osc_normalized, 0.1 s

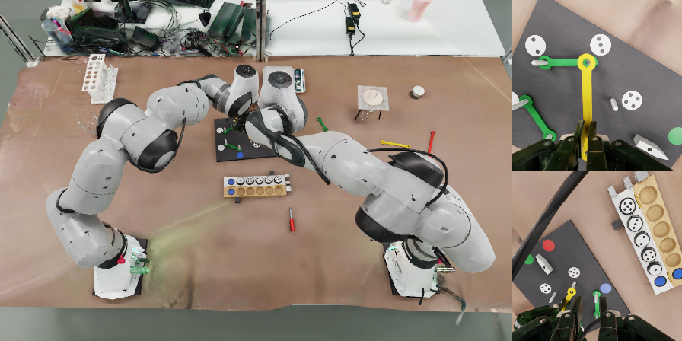R 405 15 193, 11 13 -99, -91 41 -4, 23. L 510 72 67, 0 0 -100, 59 -81 0, 9. Camera -300 28 1286, 45 0 -89, 0 -100 0

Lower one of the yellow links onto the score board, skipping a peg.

[0.000, 0.000, 0.000, 0.000, 0.000, 0.000, 0.49, -0.002, 0.004, -0.005, 0.000, 0.000, 0.000, 0.99]
